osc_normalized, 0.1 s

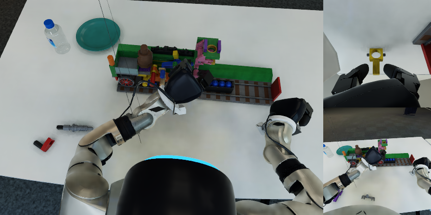R 329 -353 50, 12 -71 -70, 99 16 1, 31, tips -16 60 133, -16 98 130, -51 38 63. L 382 -34 152, 87 -23 -45, 5 -84 54, 12, tips 3 70 124, 4 89 130, 43 37 57. Camera -4 10 699, 44 6 -90, 14 -99 0

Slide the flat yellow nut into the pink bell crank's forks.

[0.000, 0.000, 0.000, 0.000, 0.000, 0.000, 1.00, 0.004, 0.033, -0.009, 0.007, -0.022, -0.007, 0.000, 0.000, 0.000, 0.000, 0.000, 0.000, 0.000, 0.000, 0.000, 1.00, 0.000, 0.000, 0.000, 0.000, 0.000, 0.000, 0.000, 0.000, 0.000]
